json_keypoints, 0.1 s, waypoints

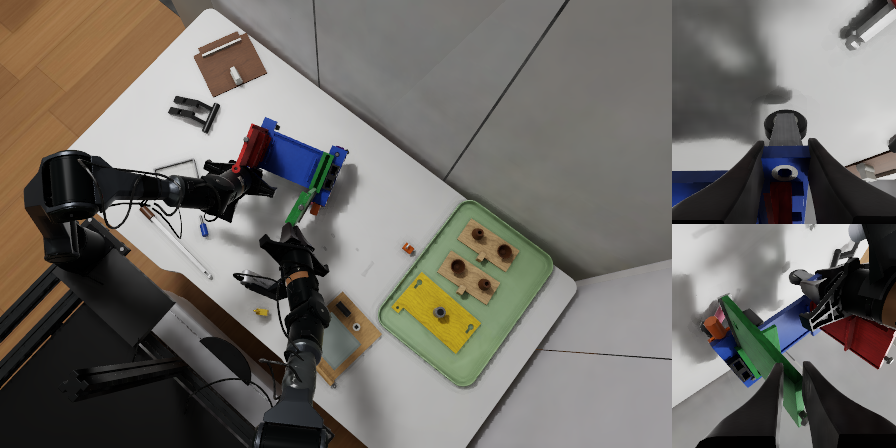R 303 -32 171, 50 68 -53, -24 70 67, 14. L 360 151 69, 48 21 -85, -29 95 7, 30. Camera 204 -239 1191, 16 14 -98, 64 -77 0
{"right": {"points": [243.1, -114.1, 235.2, 307.5, -44.4, 159.7, 299.3, -20.3, 182.8]}, "left": {"points": [302.1, 126.2, 170.8, 352.8, 174.9, 70.3, 367.3, 127.1, 67.0]}}

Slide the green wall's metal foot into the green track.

{"right": {"points": [239.5, -127.6, 198.8, 296.9, -47.0, 130.3, 294.8, -34.7, 145.9]}, "left": {"points": [295.6, 108.0, 167.1, 351.9, 131.9, 63.4, 356.1, 112.3, 63.0]}}
